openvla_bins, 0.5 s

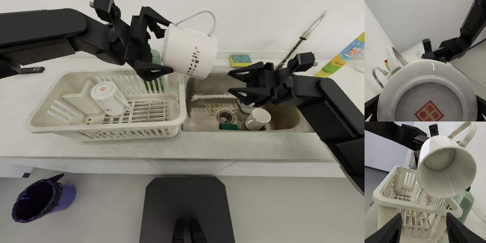R 134 -104 304, -99 -11 -10, 8 -97 23, 47. L -24 -163 263, 97 18 -17, -19 98 -3, 91. Base. Camera 413, 0 -51 -86

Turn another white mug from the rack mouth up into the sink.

115 124 118 131 115 132 124 136 127 129 126 140 120 127 128 128 128
